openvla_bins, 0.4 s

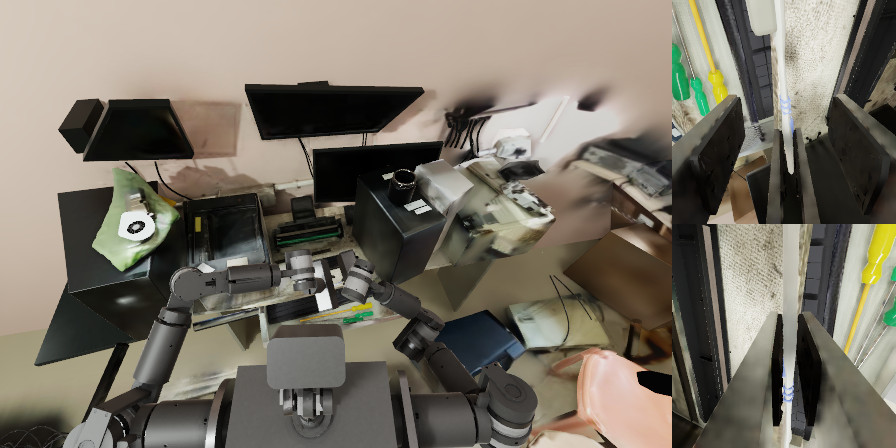R 35 204 1113, -14 30 94, 31 92 -25, 6. L -11 213 1087, 24 18 96, -25 -94 24, 44. Camera 1056, 1 -63 -77

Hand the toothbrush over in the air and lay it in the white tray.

128 130 117 130 134 136 0 128 128 128 128 128 128 131
